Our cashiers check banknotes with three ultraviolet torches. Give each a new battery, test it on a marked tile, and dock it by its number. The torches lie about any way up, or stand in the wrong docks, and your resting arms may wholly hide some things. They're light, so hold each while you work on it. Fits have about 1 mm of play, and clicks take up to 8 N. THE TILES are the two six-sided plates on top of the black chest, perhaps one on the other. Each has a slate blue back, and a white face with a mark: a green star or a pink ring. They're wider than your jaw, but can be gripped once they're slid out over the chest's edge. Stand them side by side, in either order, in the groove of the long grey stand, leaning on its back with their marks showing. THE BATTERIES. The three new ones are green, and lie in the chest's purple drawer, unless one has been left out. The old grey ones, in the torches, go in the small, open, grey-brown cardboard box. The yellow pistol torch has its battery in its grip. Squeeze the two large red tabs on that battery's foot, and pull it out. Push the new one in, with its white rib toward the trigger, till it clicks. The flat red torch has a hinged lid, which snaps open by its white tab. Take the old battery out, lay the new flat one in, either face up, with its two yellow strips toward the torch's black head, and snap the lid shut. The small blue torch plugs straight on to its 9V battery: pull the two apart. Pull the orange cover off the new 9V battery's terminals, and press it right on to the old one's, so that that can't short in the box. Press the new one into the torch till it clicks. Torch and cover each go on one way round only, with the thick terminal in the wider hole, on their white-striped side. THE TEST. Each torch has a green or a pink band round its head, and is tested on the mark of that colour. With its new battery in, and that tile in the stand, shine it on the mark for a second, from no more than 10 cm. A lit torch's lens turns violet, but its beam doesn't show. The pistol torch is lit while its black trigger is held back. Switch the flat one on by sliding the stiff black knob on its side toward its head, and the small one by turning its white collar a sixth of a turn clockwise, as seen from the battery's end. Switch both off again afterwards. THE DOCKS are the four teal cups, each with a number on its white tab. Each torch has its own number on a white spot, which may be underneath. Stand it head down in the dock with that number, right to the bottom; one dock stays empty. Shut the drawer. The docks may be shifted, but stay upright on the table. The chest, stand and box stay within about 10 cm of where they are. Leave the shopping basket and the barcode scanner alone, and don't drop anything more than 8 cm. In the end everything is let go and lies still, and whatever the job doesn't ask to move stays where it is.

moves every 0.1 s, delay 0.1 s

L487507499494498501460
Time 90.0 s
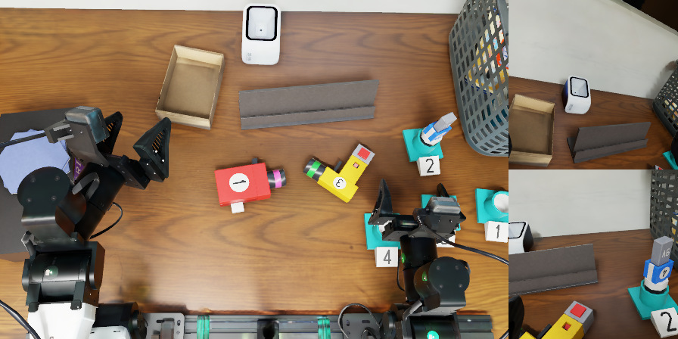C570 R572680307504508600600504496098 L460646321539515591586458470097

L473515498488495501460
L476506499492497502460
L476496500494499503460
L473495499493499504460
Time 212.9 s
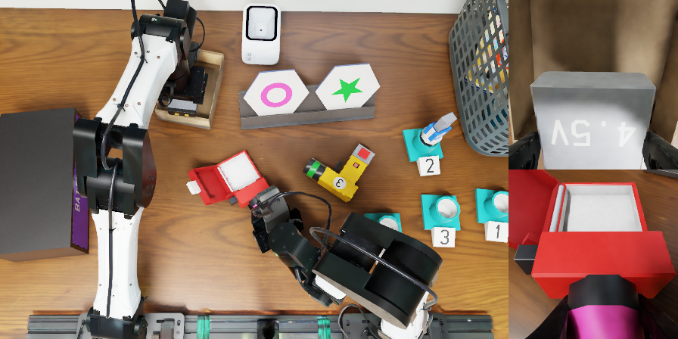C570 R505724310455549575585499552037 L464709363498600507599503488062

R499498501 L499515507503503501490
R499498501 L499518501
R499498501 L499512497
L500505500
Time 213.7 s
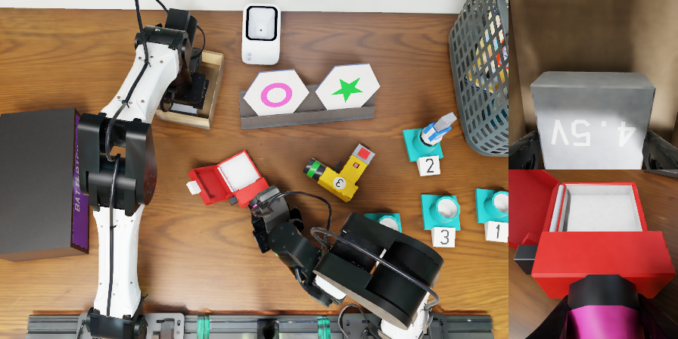C570 R505724309455549575585499552037 L463718365498600510599503484062

L500502500
hold
L500498500
L501497500
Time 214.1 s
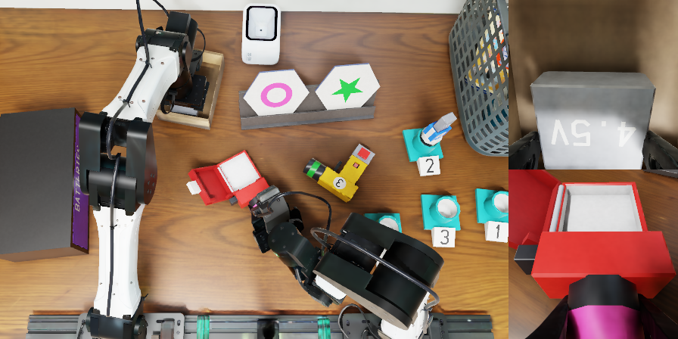C570 R505724309455549575585499552037 L463719365498600509599503484062

L500497500
L500497500
L500497500
L500497500
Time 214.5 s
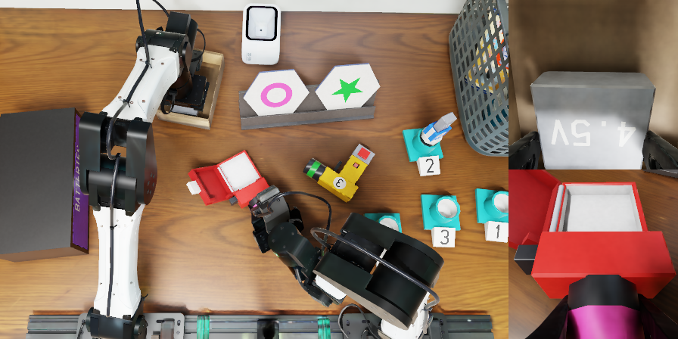C570 R505724309455549575585499552037 L463719365498600510599503484062

L500497500
L500497500501500501514
L500497500501500501514
L500497500501500501512
L501495501
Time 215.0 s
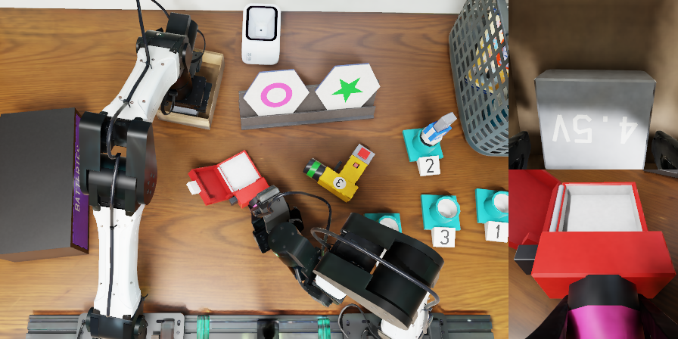C570 R505724309455549575585499552037 L463720365498600510599504484074

L502494501
L502494501
L502494501
L502494501
L502479501
L501464502
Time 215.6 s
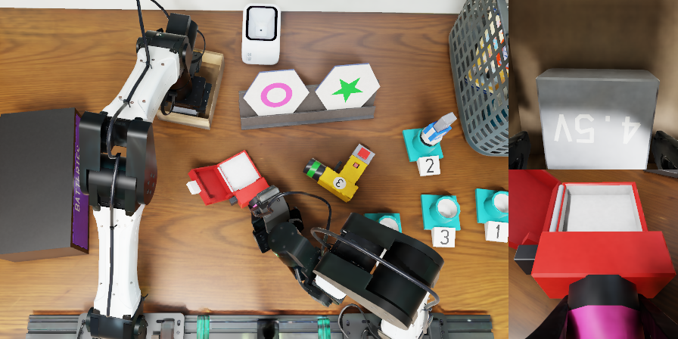C570 R505724310455549575585499552037 L463720365497600509599504484074

L499450502504496500500
L498442505508493500500
L492453497509486501500
L488468492509480503500
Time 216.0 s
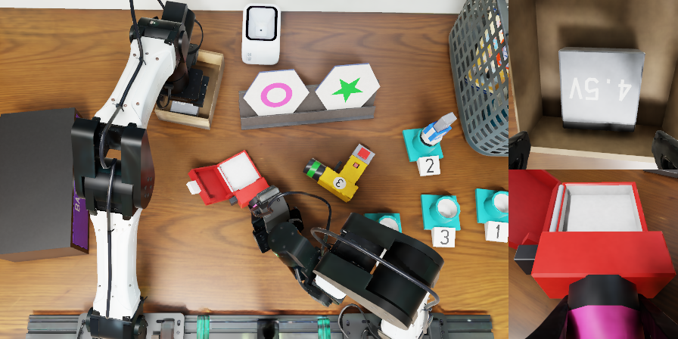C570 R505724310455549575585499552037 L462710363496600508599505486074

L484485482506475504500
L482497479504472504500
L481502478504471504500
L481500478505471505500
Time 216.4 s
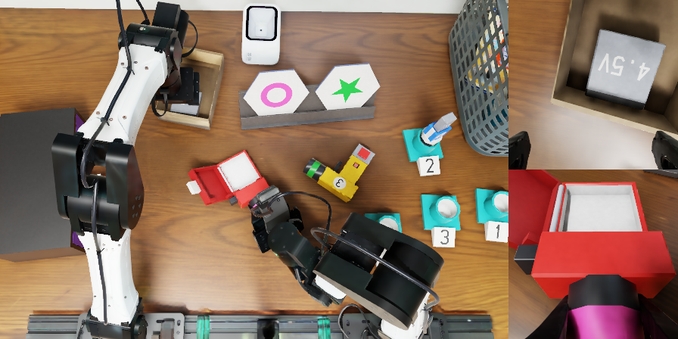C570 R505724310455549575585499552037 L458702358490598515599509510075

L481497479506471505475
L481496480507471505475
L481497480507471505488
L480498479506470506500
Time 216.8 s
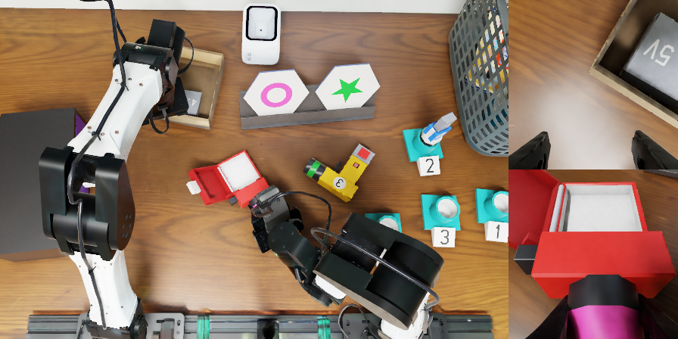C570 R505724310455549575585499552037 L452702350480597516592512537050

L480498479507470506500
L480498480507470506500
L480497480507471506500
L480498480507471506500
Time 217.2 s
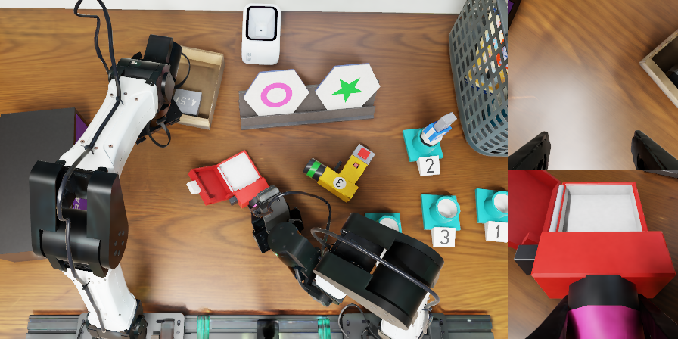C570 R505724310455549575585499552037 L447702343471594515578515561050

L480498478507471506500
L480498478507470506500
L479498477507470506500
L478499477507470506500
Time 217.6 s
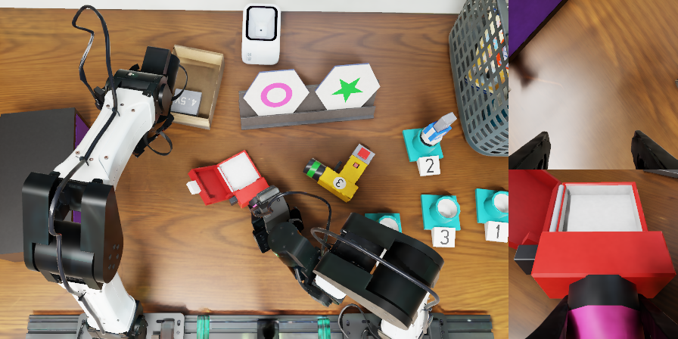C570 R505724310455549575585499552037 L442701337463592512558513581050

L477499475506470506500
L477499475506470506500
L477498476507470507500
L477498476507470507500
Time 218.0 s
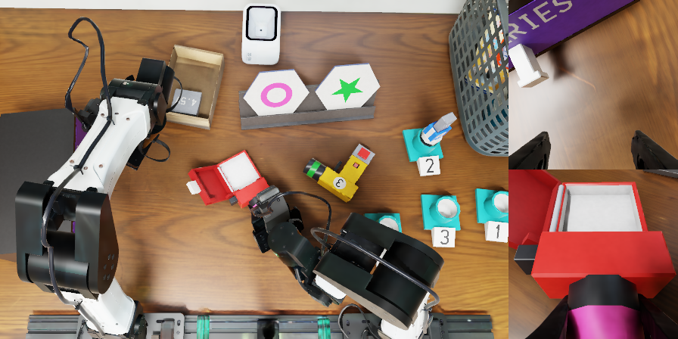C570 R505724310455549575586499552037 L437701329456590506533510594050

L477499475506470507500
L478499476506472506500
L483499483505479505500
L485503488504485504500
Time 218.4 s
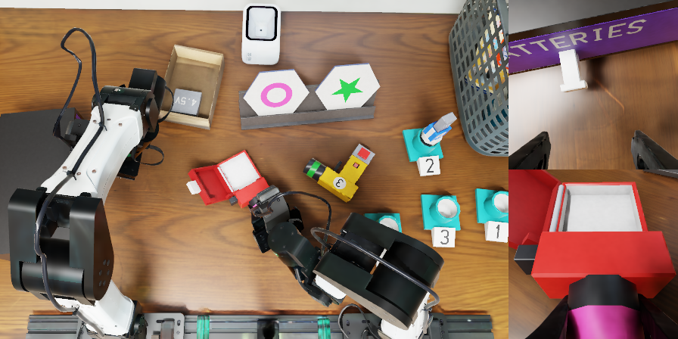C570 R505724310455549575586499552037 L431701322451587499506505600050

L486507490502489504500
L486509490500491503500
L487508493500493503500
L488507495500494503500
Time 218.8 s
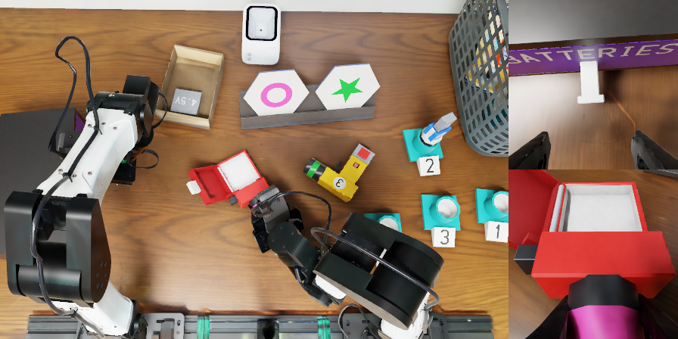C570 R505724310455549575586499552037 L428702319450586495495503600050

L489508495500495503500
L489508495500495503500
L489508494499495502500
L491506495499496502500
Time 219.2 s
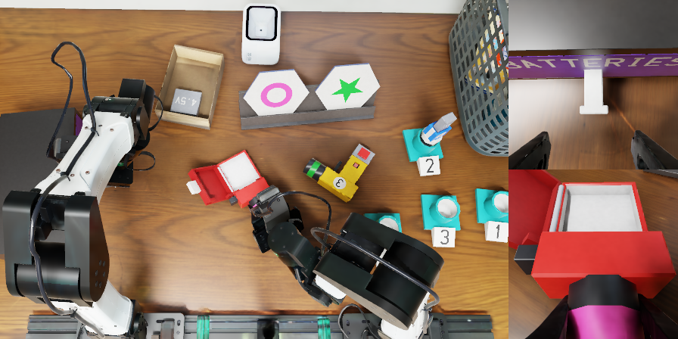C570 R505724310455549575586499552037 L426704318449586495491501600050

L493504496499498502500
L495503497
L495502497
L496502498
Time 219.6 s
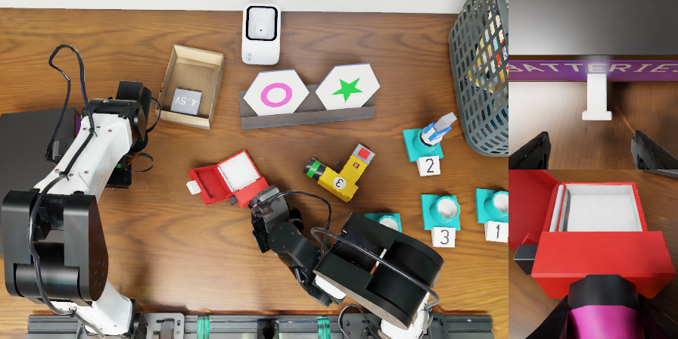C570 R505724310455549575586499552037 L425705318449586494489501599050

L496502498
L496502498
L497502499
L498502499
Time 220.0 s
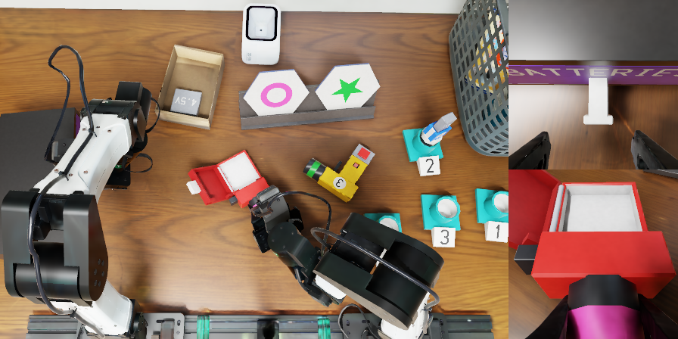C570 R505724310455549575586499552037 L424705317448585493489501599050

hold
hold
hold
hold
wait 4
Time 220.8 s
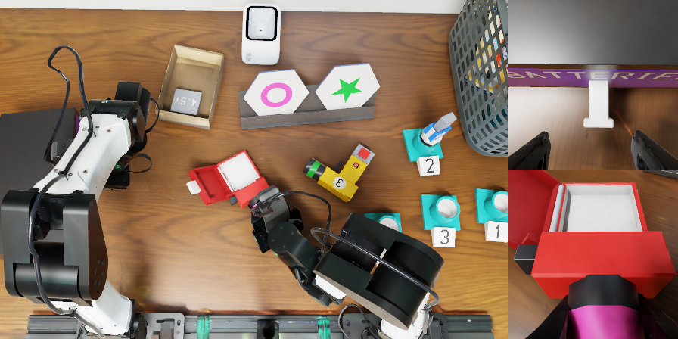C570 R505724310455549575586499552037 L424705317448585493489501599050

hold
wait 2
L497510499
L495519498
L495518496
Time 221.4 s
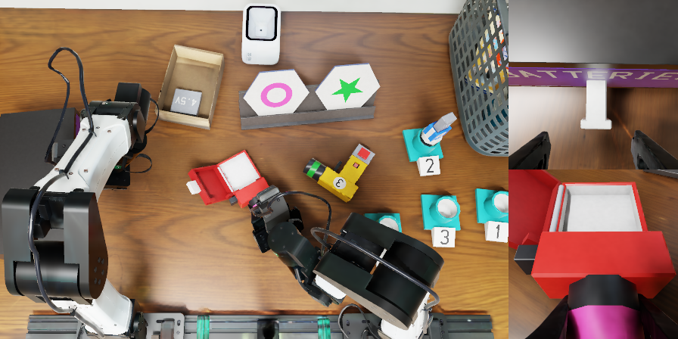C570 R505724310455549575586499552037 L423707317448585494488500599050

L494515496
L493512499499502499500
L492512498
L493511498498503499500
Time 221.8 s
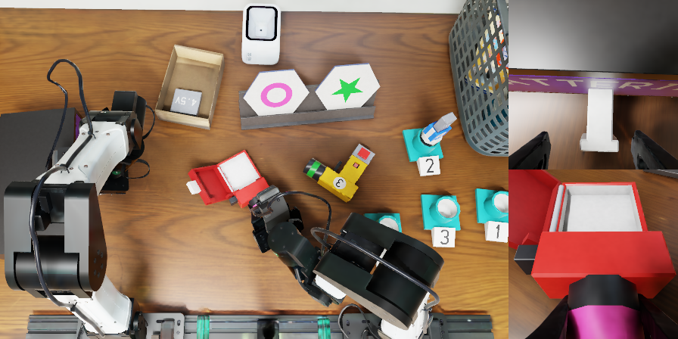C570 R505724310455549575586499552037 L421713317448585494486499599050

L495509499498503499500
L496507499498503499500
L496507499498502499500
L496507500
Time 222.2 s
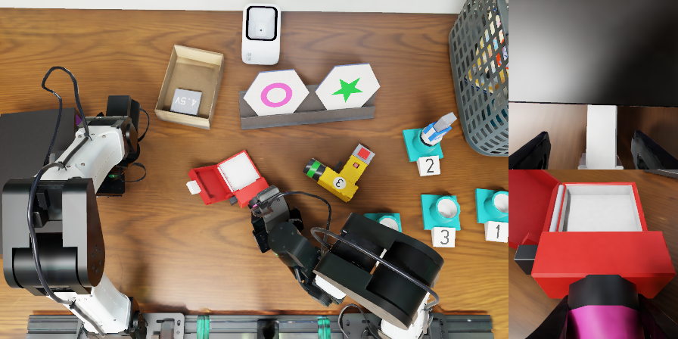C570 R505724310455549575586499552037 L419715316448585494487499599050

L496507500
L498504499
hold
hold
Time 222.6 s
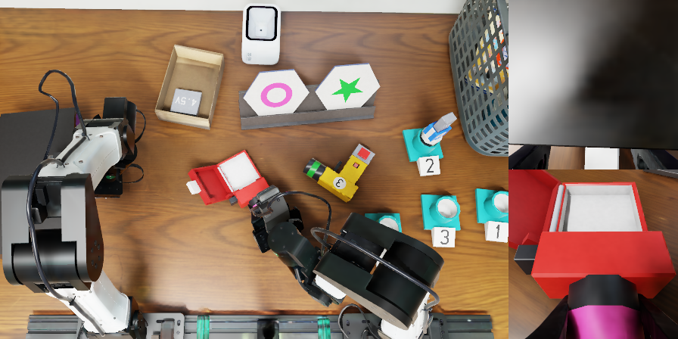C570 R505724310455549575586499552037 L417718316448585493487500599050

hold
hold
L501500501499502500460
L501500501500501500460
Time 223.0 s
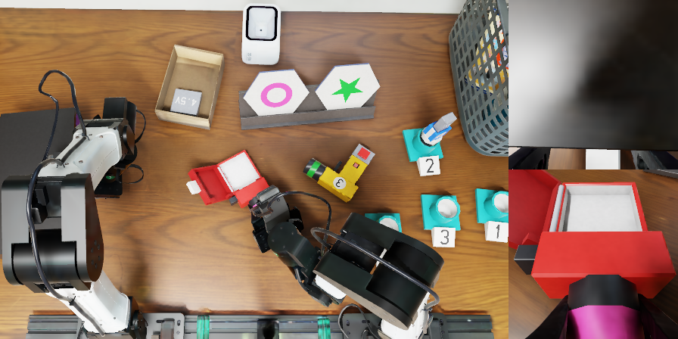C570 R505724310455549575586499552037 L417718317448585493488500599039

L501500500500501500471
L501500497498501500476
L501500497498501499476
L501500498499501500476
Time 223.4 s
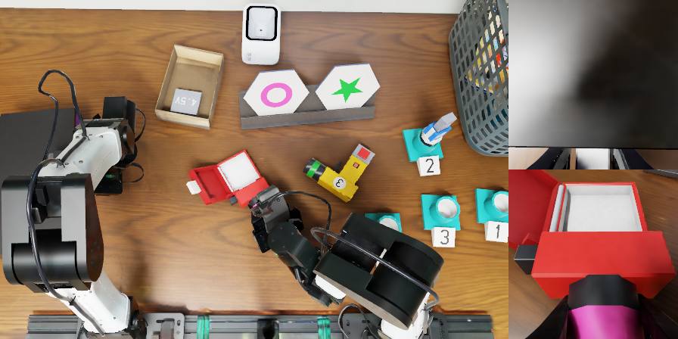C570 R505724310455549575586499552037 L417718317448585495488499599025

L501500498
L501500498
L501500497
L501500498
L501500498
L501500498
L501500498
L500500498
L500500498
L509500500499502499490
L518500502499503499490
L532500504499503499490
L543500504499503499490
L536500504
L536500503
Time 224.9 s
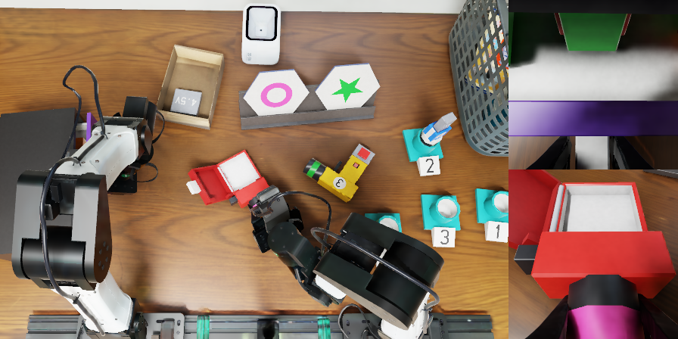C570 R505724310455549575586499552037 L426718319448585497490498599025

L539500503497502500490
L536500503497501500490
L537500502497502499490
L538500502497502499490
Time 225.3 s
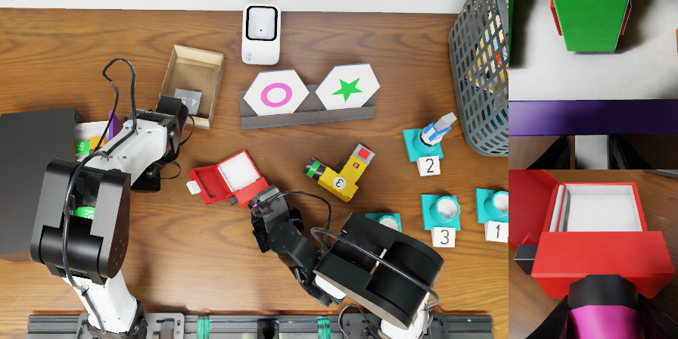C570 R505724310455549575586499552037 L436718320447585497491498600025

L538500502497502499490
L537500501497502498490
L525500500497502498490
L516500499497502498490
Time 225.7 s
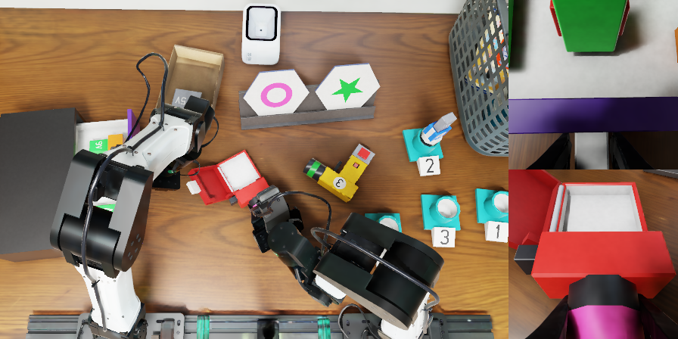C570 R505724310455549575586499552037 L446718321447584497491498600025

L511500499497502498490
L511500499497502498490
L511500499497502498525
L511500499497502498525
L511500500498501498520
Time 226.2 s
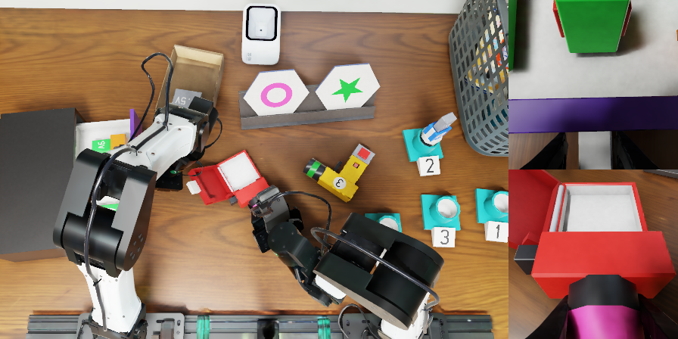C570 R505724310455549575586499552037 L447717319446584495493502600039

L509502508503499497500
L506501508503498498500
L505500508503498498500
L504499507503498498500
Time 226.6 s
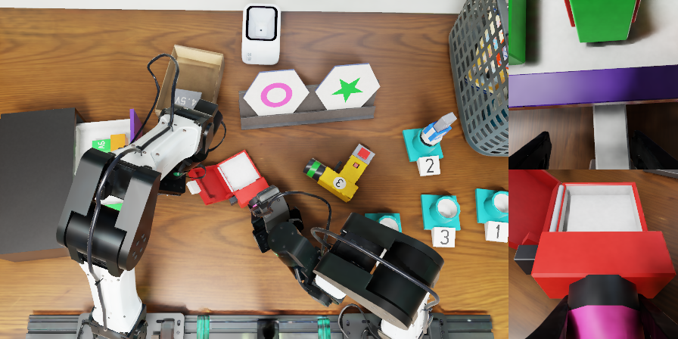C570 R505724310455549575586499552037 L448718319447585494495505600049

L502499505503498499500
L501499503
L501485503
L502471503
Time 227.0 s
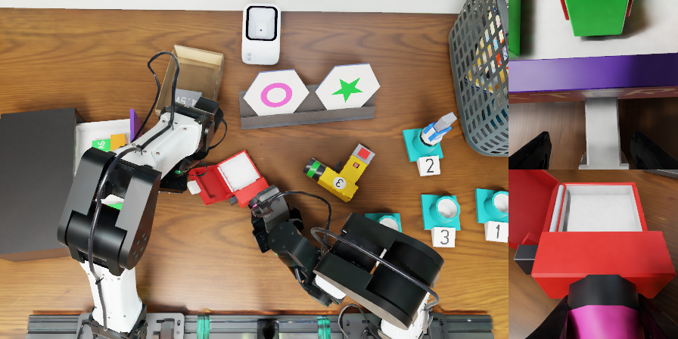C570 R505724310455549575586499552037 L449717320448585494494503600049

L501457502499503505500
L500449502498506509500
L498443505498510513500
L495441507498512516500
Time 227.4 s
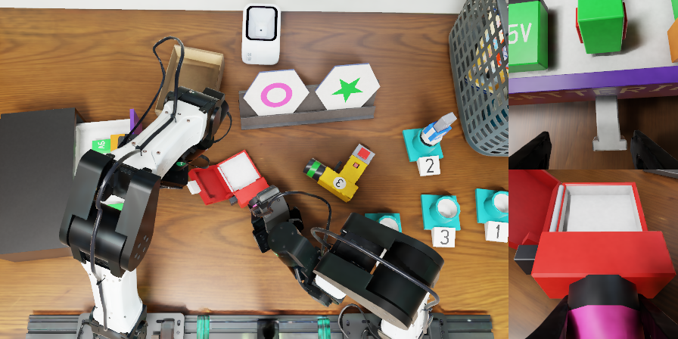C570 R505724310455549575586499552037 L450706319443581489496511599049

L494458507501509513500
L494477507503506508500
L493488503502503505500
L493490501501502504500
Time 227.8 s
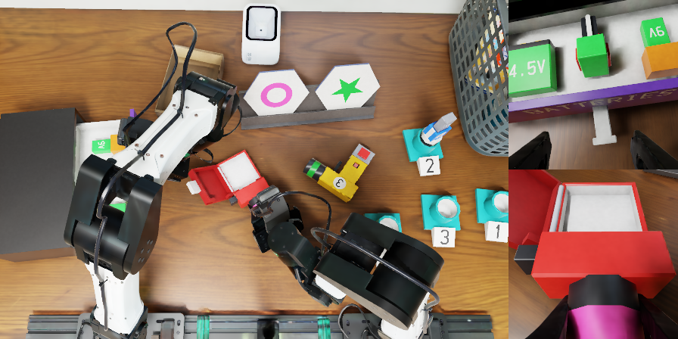C570 R505724310455549575586499552037 L450696320435576492502512599049

L494491501501502503500
L495491501501502503500
L496492501
L497494501
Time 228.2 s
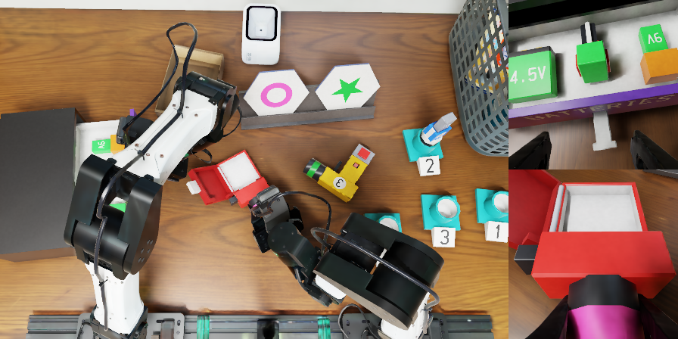C570 R505724310455549575586499552037 L449695320433574493503512599049

L498495501
L499496500
L500497500
hold
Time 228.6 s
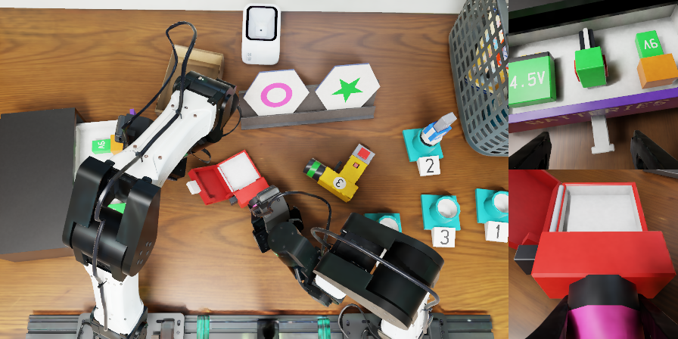C570 R505724310455549575586499552037 L449694321432573494504511599049

hold
hold
L498499497497507499523
L496497496494515499523
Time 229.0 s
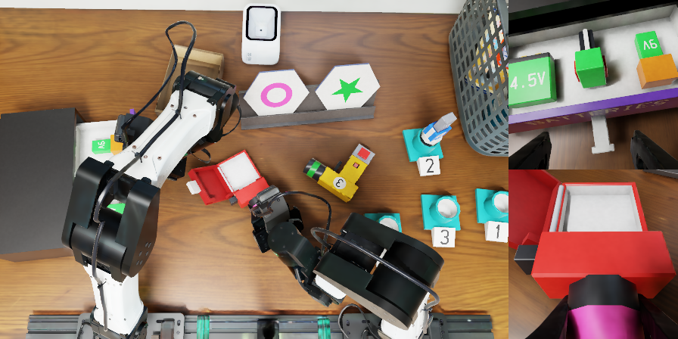C570 R505724310455549575586499552037 L449693321432573495505511599055

L494496493491521499510
L492498490488524500500
L491501490486526501500
L491501490485527501500
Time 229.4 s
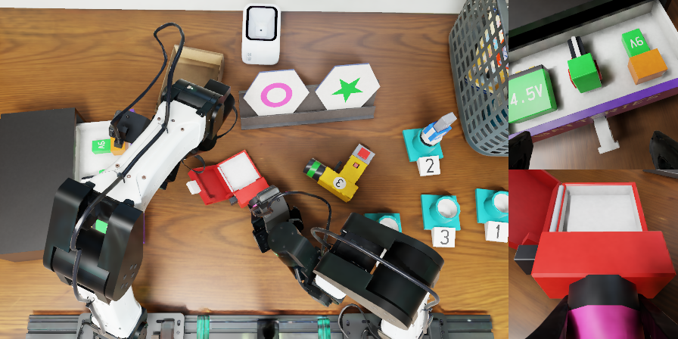C570 R505724310455549575586499552037 L448690320435576505524514596072

L491501489485528501500
L492502489484528502500
L491502489484528502500
L490503490484527502500
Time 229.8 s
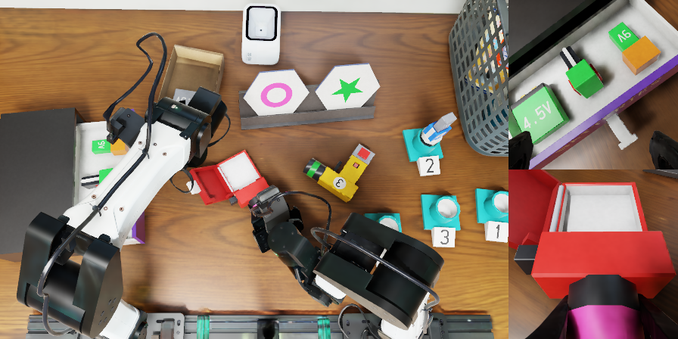C570 R505724310455549575586499552037 L447688318439577515549522584072

L489504490484527502500
L491505489484527501500
L492507488484527501500
L493508488484527500500
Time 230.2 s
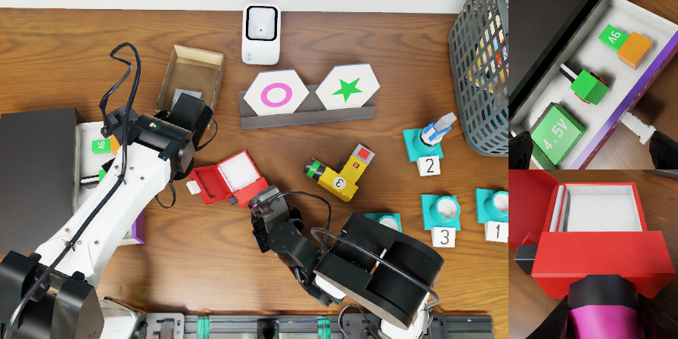C570 R505724310455549575586499552037 L444686316442578523567530568072

L494509489483527499500
L495510489483528499500
L496511489483528499500
L497512489483528499500
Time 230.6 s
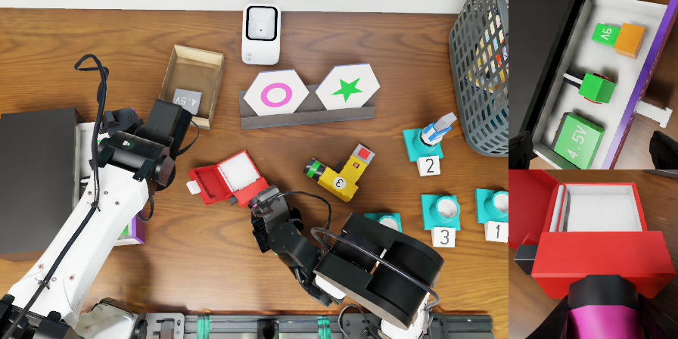C570 R505724310455549575586499552037 L441684314450581529583536542072

L498513490484528498500
L498514490484529498500
L499514490484529497500
L500514490484529497500
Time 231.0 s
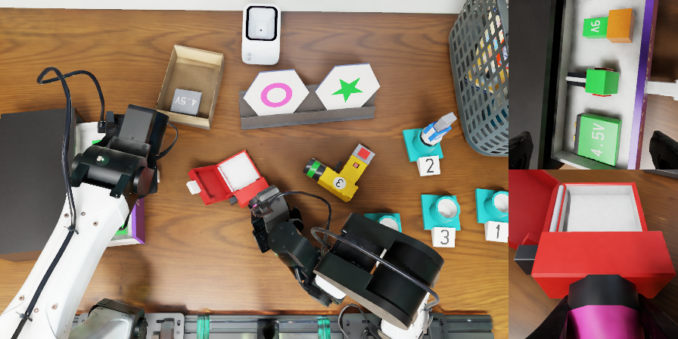C570 R505724310455549575586499552037 L439683311458585532591540515072

L501515491485529497500
L501516491485530496500
L501516491486530496500
L502517491486530496500
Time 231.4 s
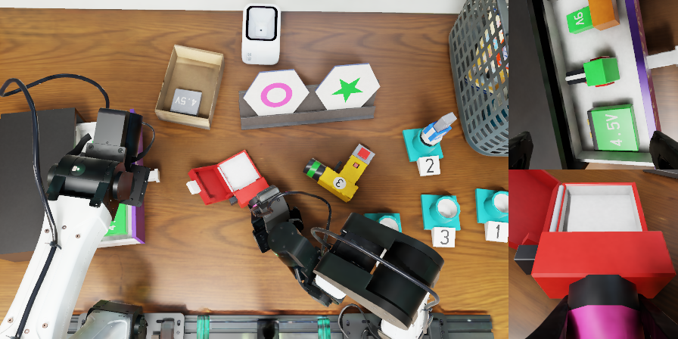C570 R505724310455549575586499552037 L437683309466589531591539486072

L503517491486530495500
L503517491486530495500
L503518490486530495500
L504517490486530494500
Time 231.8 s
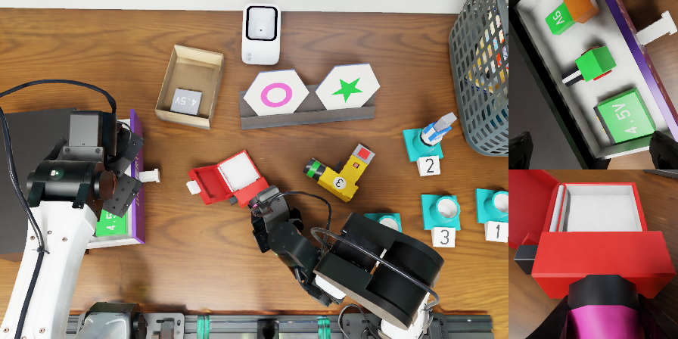C570 R505724310455549575586499552037 L434684307475592529584536459072

L504517490486530494500
L504516491487530494500
L504516493487530494500
L503515494487530493500
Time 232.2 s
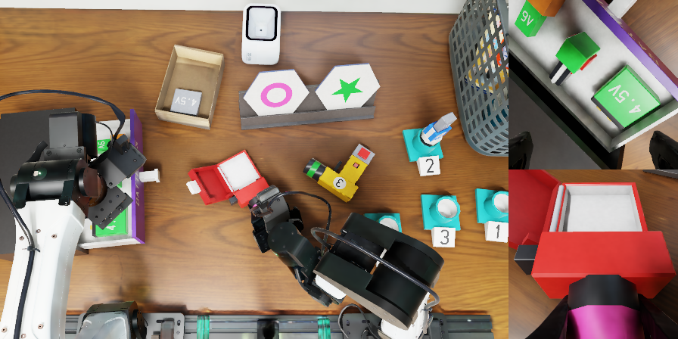C570 R505724310455549575586499552037 L432687303483596522570528434072

L503513496488529493500
L503510498490529493500
L503508499491529493500
L502509498491529493500
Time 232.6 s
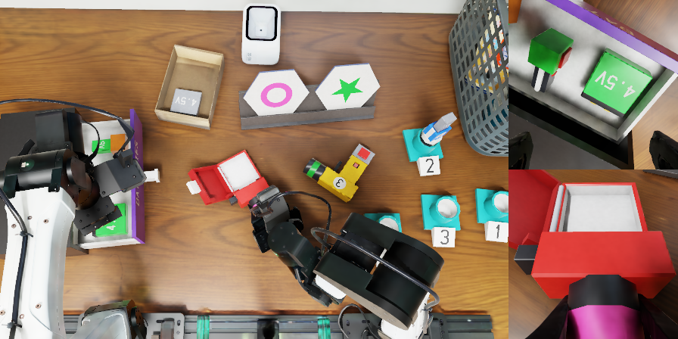C570 R505724310455549575586499552037 L431689300489599513550516415072

L501509498491529493500
L501509498490528493500
L502513500493522493500
L504515502496516493500
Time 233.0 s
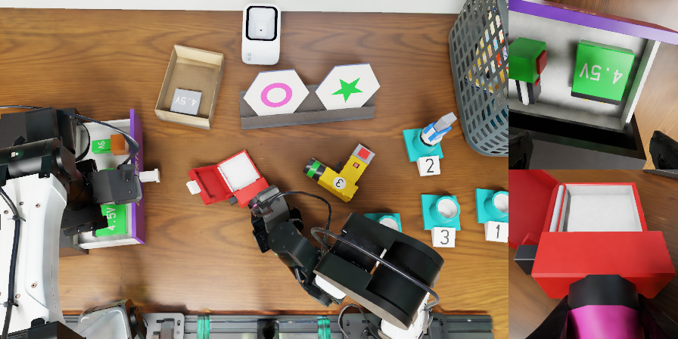C570 R505724310455549575586499552037 L429691297494600504526505403072

L505516501497510493500
L506518500497507493500
L506521499496505494500
L507523497495504494500
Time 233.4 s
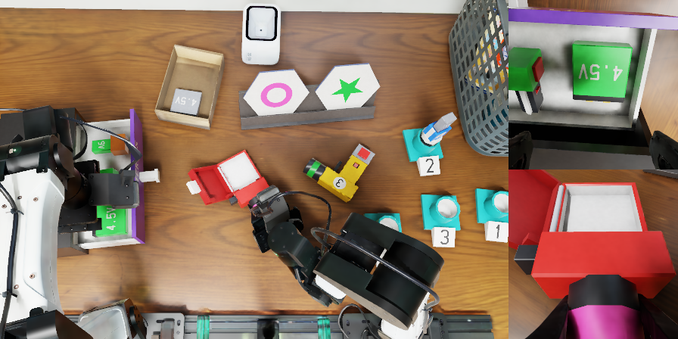C570 R505724310455549575586499552037 L428692298494600503514504401072

L507523496495503494500
L506521496496502494500
L506517497496501494500
L507515497496500494500
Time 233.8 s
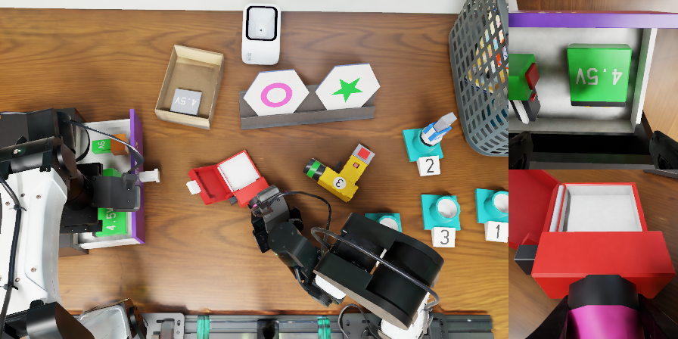C570 R505724310455549575586499552037 L428695298495600502510502401072

L507514497497500494500
L507513497497499494500
L506513497497499494500
L506511498498499495500
